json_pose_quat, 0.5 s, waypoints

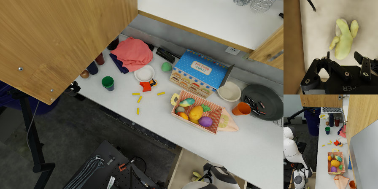R 386 -385 71, 0 0 -100, 96 29 0, 78. Camera 279 62 1053, 31 24 -92, 61 -79 0
{"arm": {"position": [0.386, -0.385, 0.071], "rotation": [0.001, -0.594, -0.804, -0.001], "gripper": 0.078}}

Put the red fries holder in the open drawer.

{"arm": {"position": [0.387, -0.355, 0.166], "rotation": [0.000, -0.562, -0.827, -0.006]}}
